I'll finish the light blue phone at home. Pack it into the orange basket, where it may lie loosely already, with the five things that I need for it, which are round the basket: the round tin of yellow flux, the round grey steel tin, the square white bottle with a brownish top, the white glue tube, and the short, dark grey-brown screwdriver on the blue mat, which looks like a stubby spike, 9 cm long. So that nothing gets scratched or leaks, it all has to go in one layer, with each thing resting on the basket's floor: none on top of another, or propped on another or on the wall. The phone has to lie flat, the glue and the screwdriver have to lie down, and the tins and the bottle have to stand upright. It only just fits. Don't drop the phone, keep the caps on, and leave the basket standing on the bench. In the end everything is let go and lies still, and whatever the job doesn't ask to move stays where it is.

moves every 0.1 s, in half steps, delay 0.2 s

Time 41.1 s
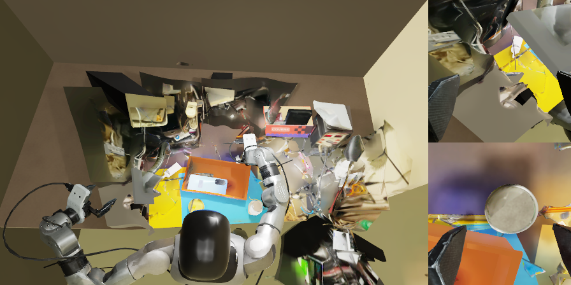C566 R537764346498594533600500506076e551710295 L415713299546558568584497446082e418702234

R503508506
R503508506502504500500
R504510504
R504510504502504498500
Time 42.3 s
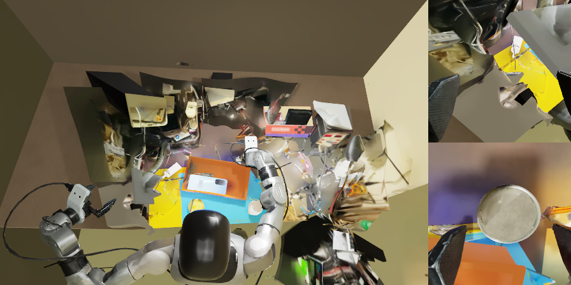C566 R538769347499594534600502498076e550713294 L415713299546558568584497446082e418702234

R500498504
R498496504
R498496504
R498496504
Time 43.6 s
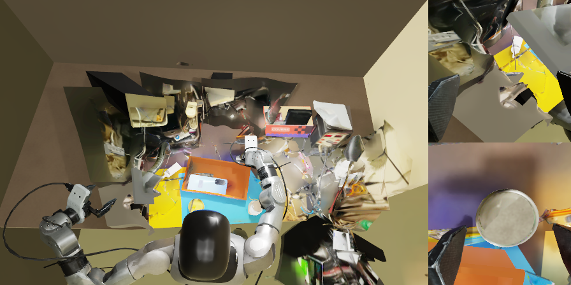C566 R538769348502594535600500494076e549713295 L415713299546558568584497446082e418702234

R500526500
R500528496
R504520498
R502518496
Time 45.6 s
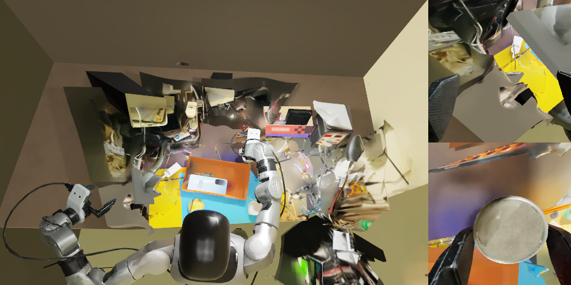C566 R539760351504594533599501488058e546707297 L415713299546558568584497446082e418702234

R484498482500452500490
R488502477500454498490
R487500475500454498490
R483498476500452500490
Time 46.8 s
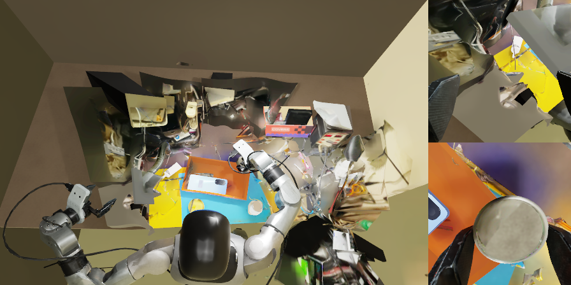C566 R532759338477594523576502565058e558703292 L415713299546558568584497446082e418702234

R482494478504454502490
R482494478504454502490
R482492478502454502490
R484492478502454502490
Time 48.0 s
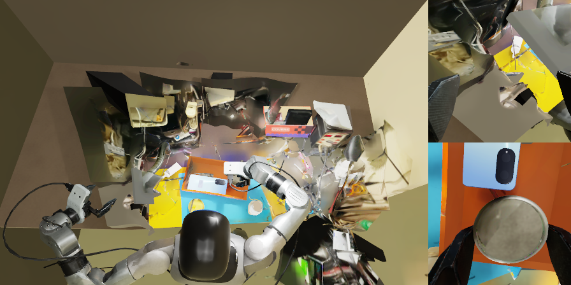C566 R524759323466594498502503600058e563700288 L415713299546558568584497446082e418702234

R488494485502454502490
R489494487502454504490
R491500491504456504490
R491508493504458504490
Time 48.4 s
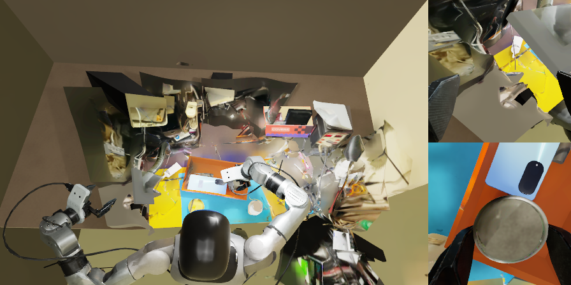C566 R522759318468594488474504596058e563700289 L415713299546558568584497446082e418702234

R494508497502470502490e492522505
R496512502502486502490e496522502
R499510508
R497508512
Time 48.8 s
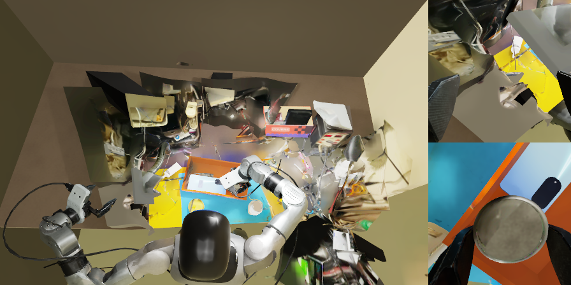C566 R521761315471594481453503588058e562702289 L415713299546558568584497446082e418702234

R497510510
R495510509
R497510508
R497510506
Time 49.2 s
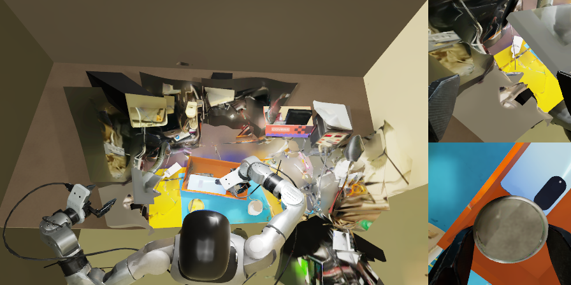C566 R521764316471594481451503587058e561704289 L415713299546558568584497446082e418702234

R499508508
R499508506
R497508506
R497508506
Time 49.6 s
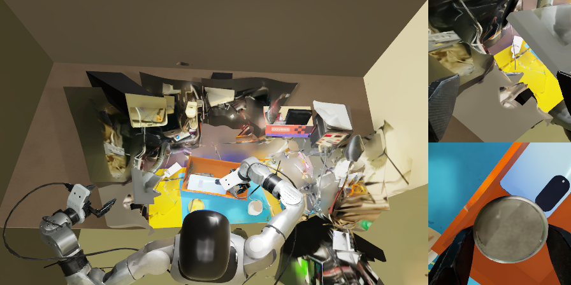C566 R521766316471594481451503587058e561705290 L415713299546558568584497446082e418702234

R497508506
R499508506
R499508506
R497508508
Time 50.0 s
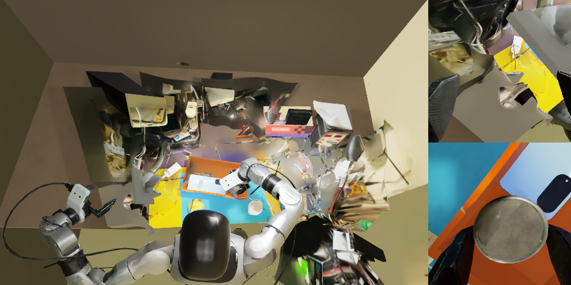C566 R521768316471594481451503587058e561706290 L415713299546558568584497446082e418702234

R497510506
R497506506
R499502506
R497498506
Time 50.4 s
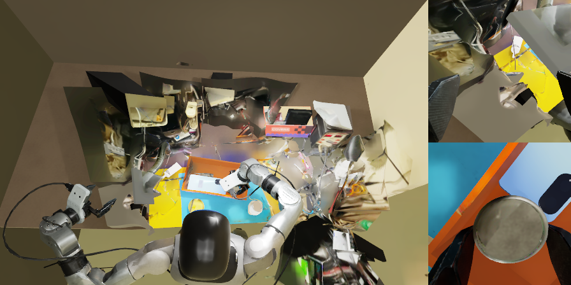C566 R520770316471594481451503587058e560707290 L415713299546558568584497446082e418702234

R497498506
R497498506
R497498506
R497496506
R498496504
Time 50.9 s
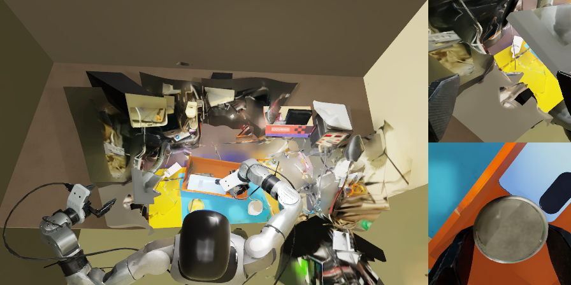C566 R521770316471594481452503588058e560707290 L415713299546558568584497446082e418702234

hold
hold
hold
hold
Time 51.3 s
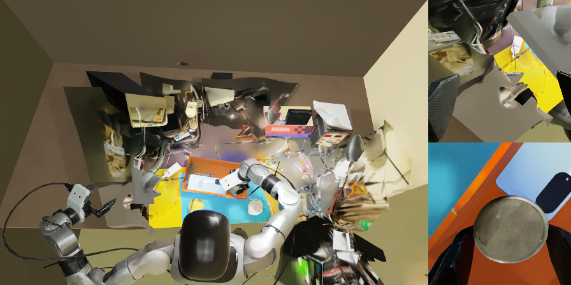C566 R520770317470594482452502588058e560708290 L415713299546558568584497446082e418702234

R505502491
R510504483498500500490
R508510485
R503516490
R502516496
R502514498
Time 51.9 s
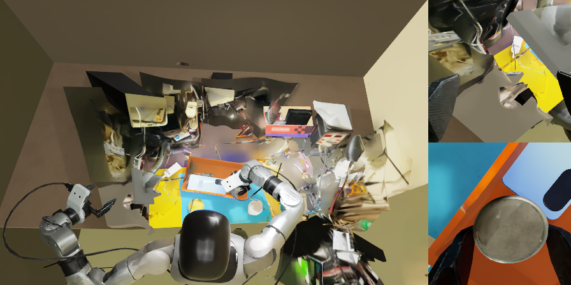C566 R521771315469593482453502588058e561708289 L415713299546558568584497446082e418702234

R502508498
R500506498
R502504498500498498514
R502504498500498498508
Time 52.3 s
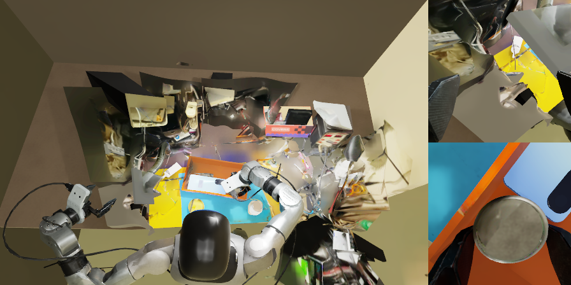C566 R521772315469593482453502588058e561709289 L415713299546558568584497446082e418702234

R502502496
R502502496
hold
hold
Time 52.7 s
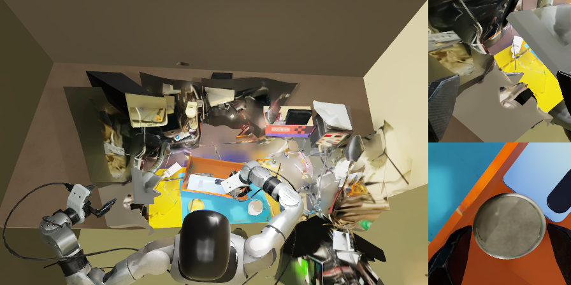C566 R521772315469593482452501588066e561709289 L415713299546558568584497446082e418702234

hold
R500478498
R500456500
R498426498
R492410499
R479432492500500500514
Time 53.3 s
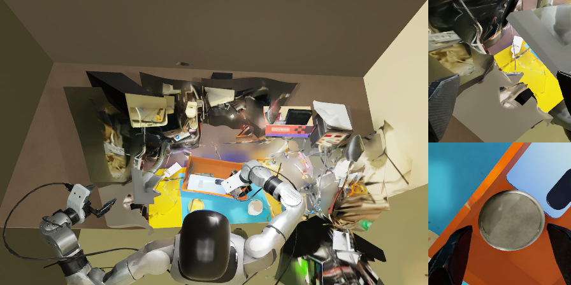C566 R522768315472594482451502587066e562706288 L415713299546558568584497446082e418702234

R468462487502498498514
R466482485502496496508
R466486487504496496500
R466488487504496496500e487504511
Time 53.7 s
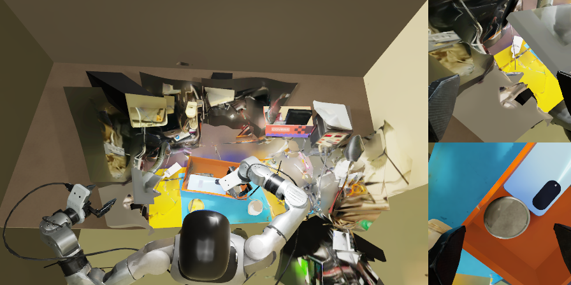C566 R520758314474595483450502587079e563700289 L415713299546558568584497446082e418702234

R466490487506496495500e485504512
R467488491508496495500
R473490493507496493500
R469494493507496493500
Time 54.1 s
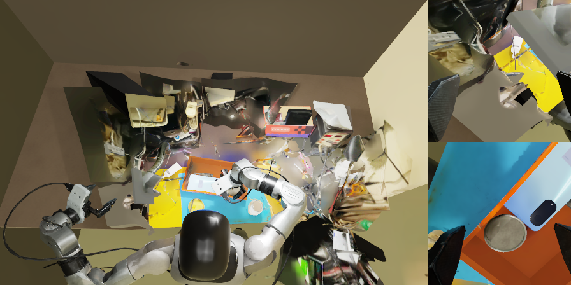C566 R514757311476596483448502585079e561700290 L415713299546558568584497446082e418702234

R469498493507496493500
R469500493507496493500
R471498493508496495500
R469498493508494495500
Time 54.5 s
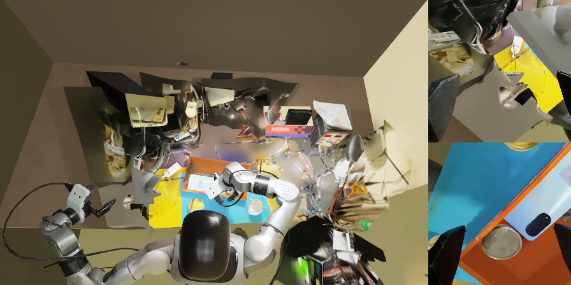C566 R509756308482597485444502583079e556699293 L415713299546558568584497446082e418702234

R471498493507496493500
R477500496506498495500
R479500496506498495500
R475498495506496495500
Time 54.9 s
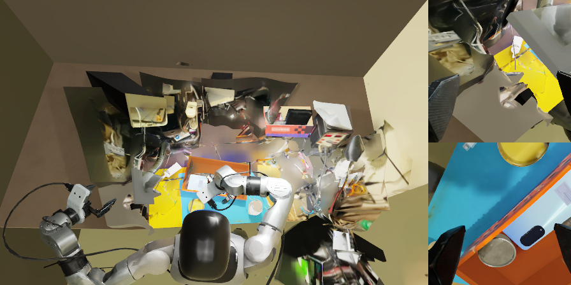C566 R503756306486598487441502581079e551699296 L415713299546558568584497446082e418702234

R467498491508494495500
R469498493508496495500
R469500493507496493500
R469498493507496493500
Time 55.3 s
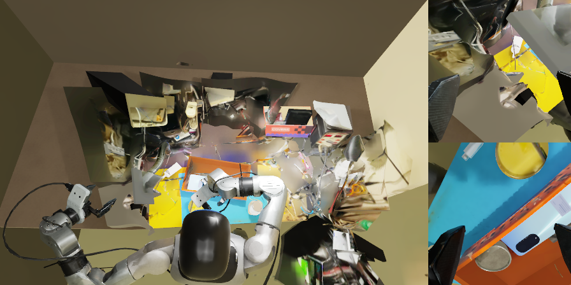C566 R499756304490599489439502579079e545699298 L415713299546558568584497446082e418702234

R469500493507498493500
R480500498506500497500
R480504500506500495500
R476506499506498495500
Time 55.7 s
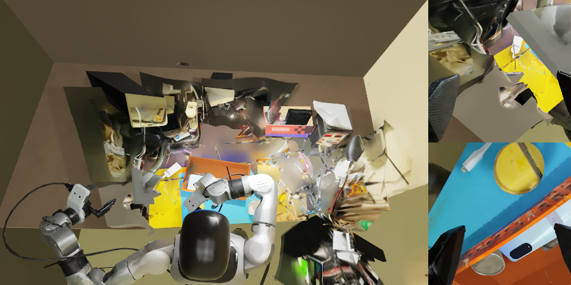C566 R494756302494600492435502576079e538699300 L415713299546558568584497446082e418702234

R469508495507496493500
R472508497508498495500
R472508497508498495500
R472508497508498495500
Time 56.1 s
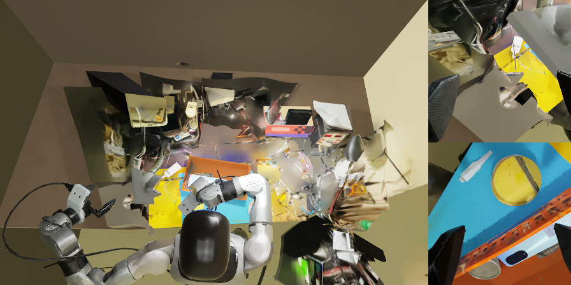C566 R489757299498600494433503574079e532699300 L415713299546558568584497446082e418702234

R474508499510498495500
R482506504508500497500
R491510507
R495516509
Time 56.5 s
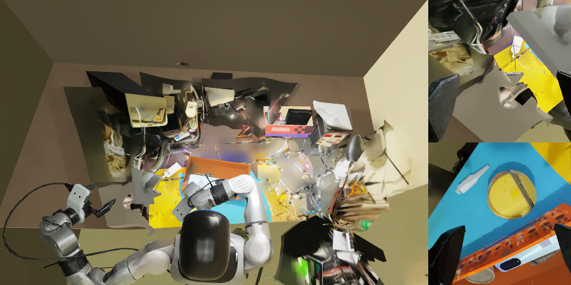C566 R485758297502600497431503572079e525700300 L415713299546558568584497446082e418702234

R495520507
R494520505
R494518505
R494516505
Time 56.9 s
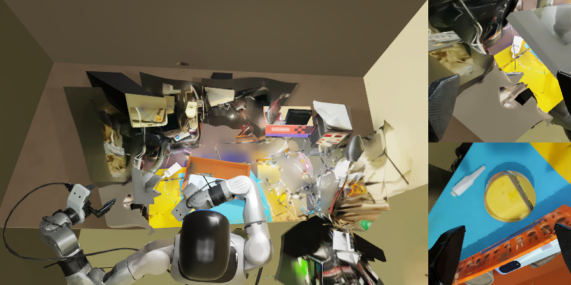C566 R485761298503600498431503573079e524701299 L415713299546558568584497446082e418702234

R494516505
R494514505
R494512503
R494512503
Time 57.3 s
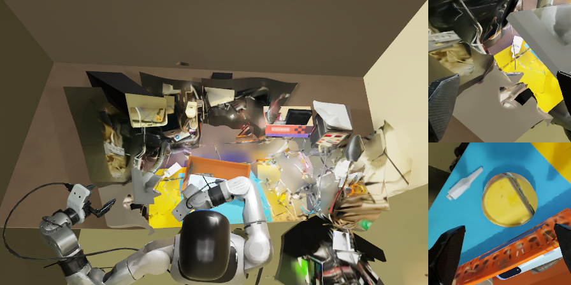C566 R484764298503600498432503573079e523703299 L415713299546558568584497446082e418702234

R494512503
R496512502
R496512504
R494512503
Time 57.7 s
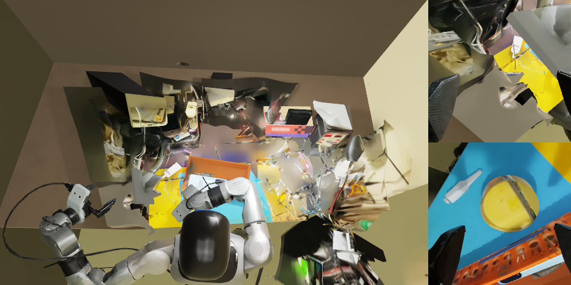C566 R484766298503600498432503573079e523705299 L415713299546558568584497446082e418702234

R494512503
R494512503
R496512502
R496510502
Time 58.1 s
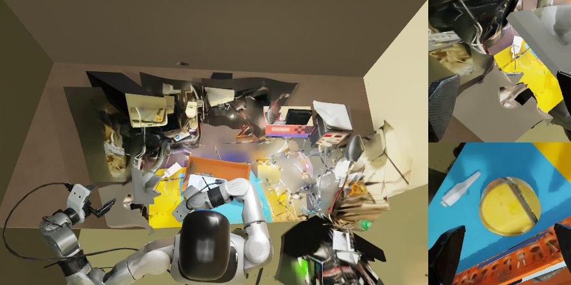C566 R484768298503600499432503573079e523706298 L415713299546558568584497446082e418702234

R494506503
R494504503
R494502503
R496502502
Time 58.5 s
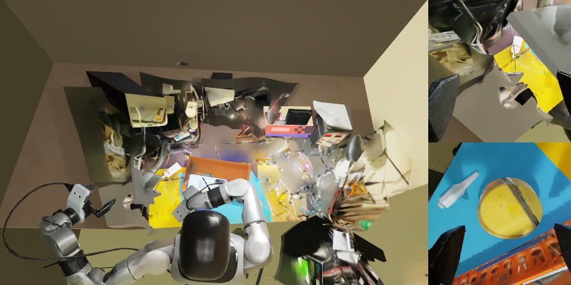C566 R484769298503600499432503573079e523707298 L415713299546558568584497446082e418702234

R496502502
hold
hold
hold
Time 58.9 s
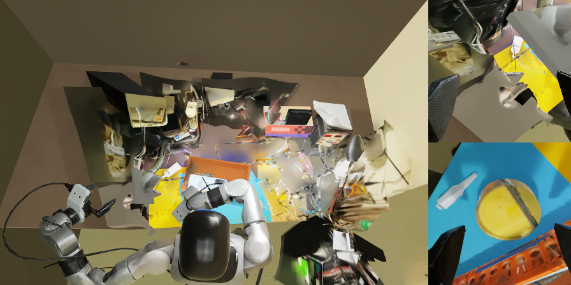C566 R484769298502600499432502573079e523707298 L415713299546558568584497446082e418702234

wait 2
R498506496
R497512492500498500500
R499520494
R502524500
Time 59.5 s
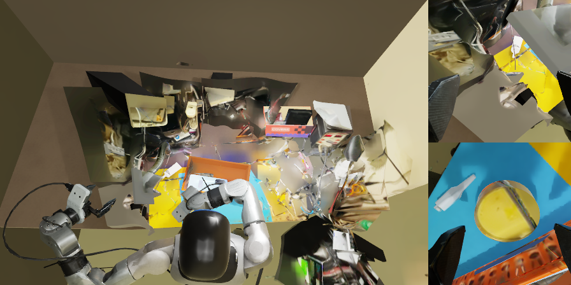C566 R483770298502600499432502573079e522708298 L415713299546558568584497446082e418702234

R502520502
R500514502
R500508502
R500504500
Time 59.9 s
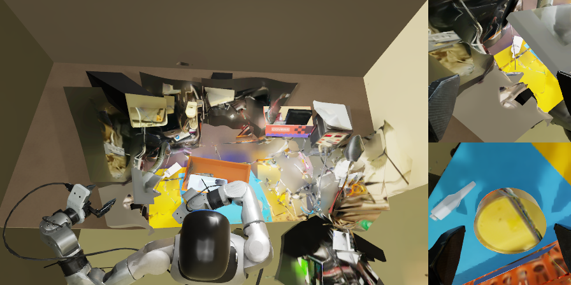C566 R483773297502600499431502573079e522710297 L415713299546558568584497446082e418702234

R502502500500500498470
R502502500500500498470
R502502500500500498482
R502500500500500500489
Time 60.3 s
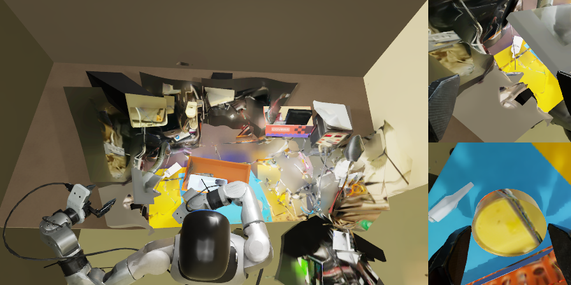C566 R483774298502600499431502573065e522710297 L415713299546558568584497446082e418702234

R502500498500500500489
R502500500500500500489
R502476500
R502450500
R502416500
R506398497
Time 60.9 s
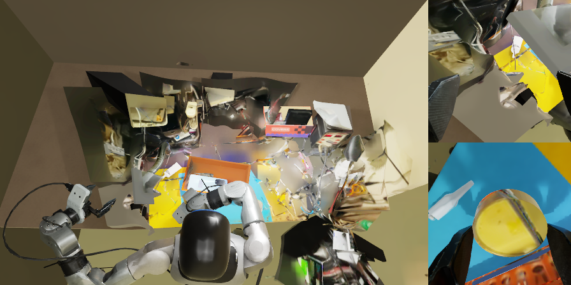C566 R483772298502600501431501572062e522709298 L415713299546558568584497446082e418702234

R514424503
R519460504
R523486510
R524490514
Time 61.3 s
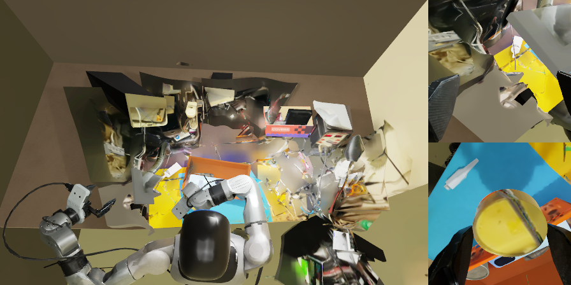C566 R485759300502600502431500573062e525700300 L415713299546558568584497446082e418702234

R524490516
R526490515
R526492515
R522492514
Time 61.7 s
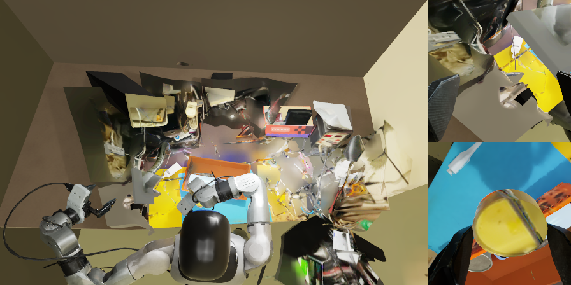C566 R490757303502600500432501573062e530698300 L415713299546558568584497446082e418702234

R522494516
R522496518500500500490
R524496520
R526496519
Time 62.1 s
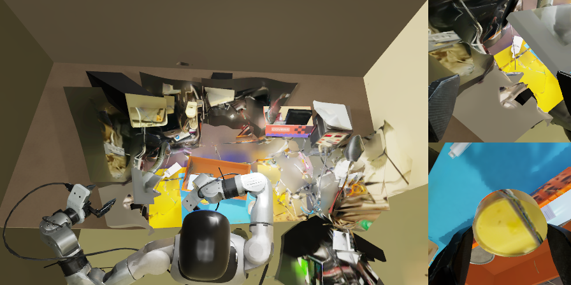C566 R494756306502600499432502573062e535697300 L415713299546558568584497446082e418702234

R527496523
R527498523500502500490
R524498522
R527498523
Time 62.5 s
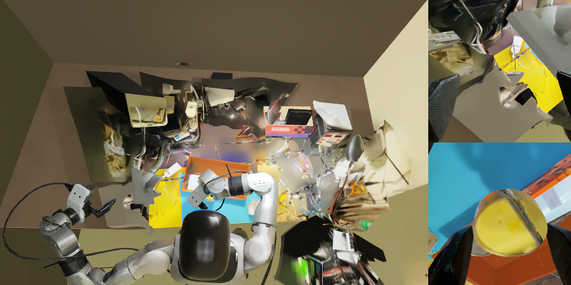C566 R499756309502600499432502573062e539696300 L415713299546558568584497446082e418702234

R526496521
R527496523
R527496523
R527498523
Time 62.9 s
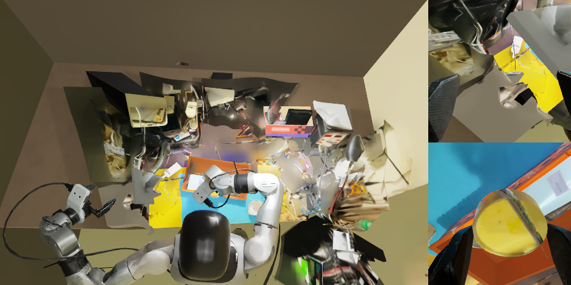C566 R503756312502600499432502573062e543695299 L415713299546558568584497446082e418702234

R527496523
R527496523500502502490
R527496525
R527496525
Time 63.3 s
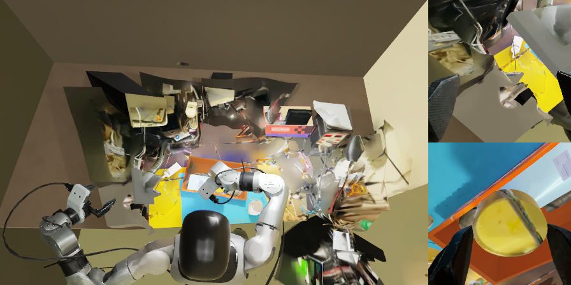C566 R507756315502600499432502573062e546695298 L415713299546558568584497446082e418702234

R527496525
R527496525
R527496525
R529496525502504500490
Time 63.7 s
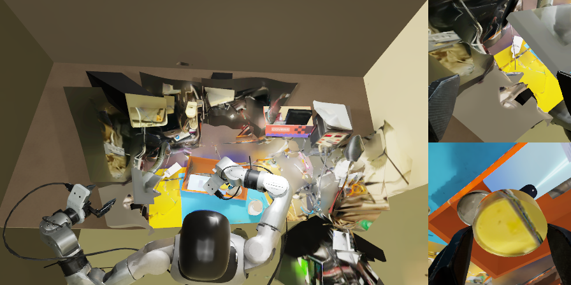C566 R512757319501600499432502574062e550695297 L415713299546558568584497446082e418702234

R529496525
R529496525
R527494525
R527494523
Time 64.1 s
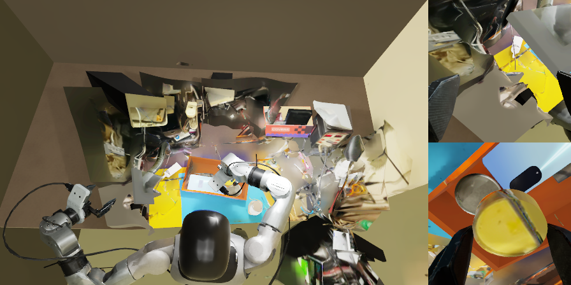C566 R517757323502600499433502574062e552695296 L415713299546558568584497446082e418702234

R520494518
R515502512
R511508511
R511512513
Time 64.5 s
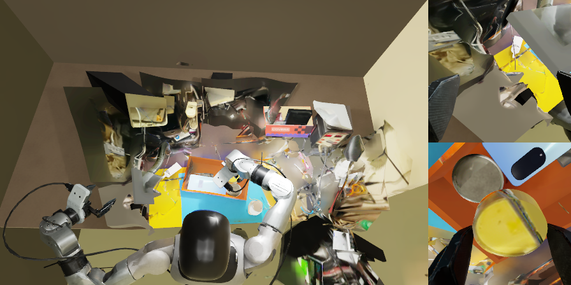C566 R521757326502600499433502574062e553696295 L415713299546558568584497446082e418702234

R509510513
R505510512
R505508510
R505506510
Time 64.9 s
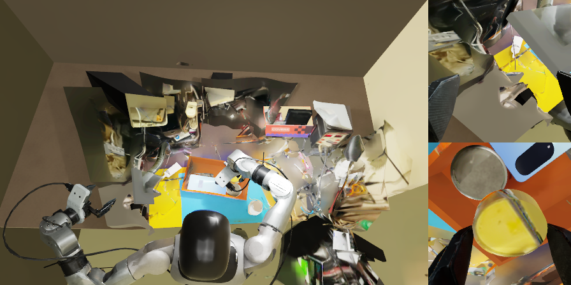C566 R523760326502600498433503574062e553697295 L415713299546558568584497446082e418702234

R505504510
R505504510
R503506510
R503506510
